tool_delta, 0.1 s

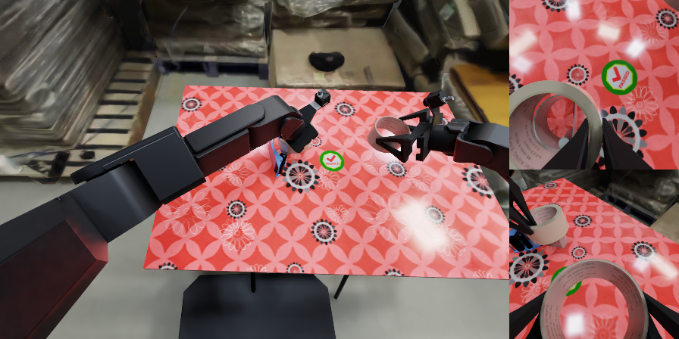R 341 435 356, -61 53 59, 69 0 72, 82. L 143 479 364, 53 80 27, 53 -7 -85, 14. Base. Camera 576, 2 87 49, 100 -2 0

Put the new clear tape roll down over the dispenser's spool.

R500500500500500500459 L500498502500500500486 B500500500
